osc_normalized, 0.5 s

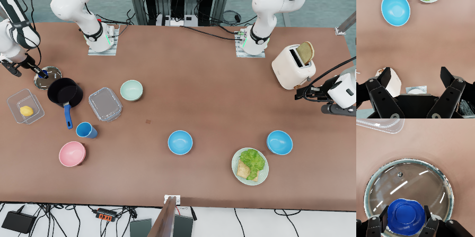R 264 -832 52, 0 1 -100, -62 -78 -1, 57. L 565 525 399, -17 -6 -98, -5 -100 7, 89. Camera 868 35 1036, -32 -1 -95, -2 100 0

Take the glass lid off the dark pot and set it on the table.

[0.000, 0.001, 0.003, 0.000, 0.000, 0.000, 0.64, 0.000, 0.000, 0.000, 0.000, 0.000, 0.000, -1.00]
